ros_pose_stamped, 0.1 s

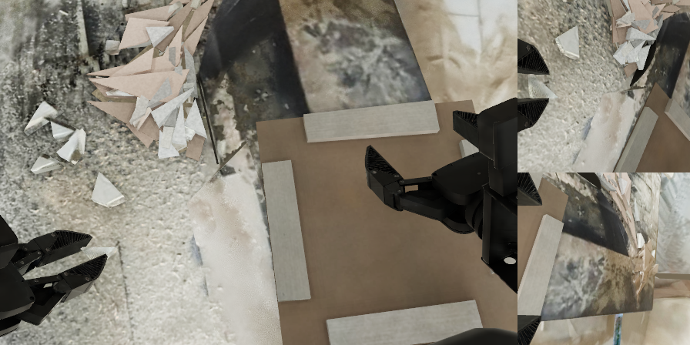R 370 -209 117, 81 15 -57, 17 -98 -2, 108. L 323 194 59, 32 -59 -74, -88 -47 0, 28. Camera 149 26 739, 32 -8 -95, -23 -97 0
right_pose: {position: {x: 0.3704, y: -0.2092, z: 0.1166}, orientation: {x: -0.884, y: -0.072, z: -0.460, w: 0.050}}
right_gripper: {position: 0.1080}
left_pose: {position: {x: 0.3231, y: 0.1944, z: 0.0588}, orientation: {x: 0.800, y: -0.480, z: 0.308, w: 0.184}}
left_gripper: {position: 0.0282}

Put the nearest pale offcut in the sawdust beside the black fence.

left_pose: {position: {x: 0.3064, y: 0.2216, z: 0.0530}, orientation: {x: 0.783, y: -0.513, z: 0.294, w: 0.194}}
left_gripper: {position: 0.0000}
